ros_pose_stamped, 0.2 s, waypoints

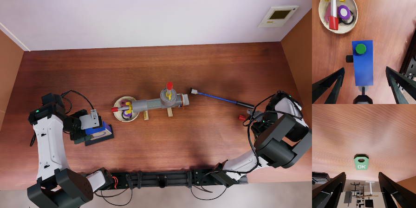R 171 -489 55, -41 -16 -90, 32 -95 2, 61. L 219 303 153, 7 -26 -96, -97 -24 0, 82. Camera 37 15 903, 35 0 -94, -4 -100 -1
right_pose: {position: {x: 0.1708, y: -0.4893, z: 0.0553}, orientation: {x: 0.962, y: 0.154, z: -0.220, w: 0.046}}
right_gripper: {position: 0.0607}
left_pose: {position: {x: 0.2189, y: 0.3031, z: 0.1529}, orientation: {x: 0.780, y: -0.611, z: 0.106, w: 0.082}}
left_gripper: {position: 0.0819}

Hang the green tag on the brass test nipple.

right_pose: {position: {x: 0.1514, y: -0.4911, z: 0.0313}, orientation: {x: 0.954, y: 0.159, z: -0.252, w: 0.025}}
right_gripper: {position: 0.0605}
left_pose: {position: {x: 0.2187, y: 0.3029, z: 0.1527}, orientation: {x: 0.781, y: -0.611, z: 0.106, w: 0.082}}
left_gripper: {position: 0.0822}
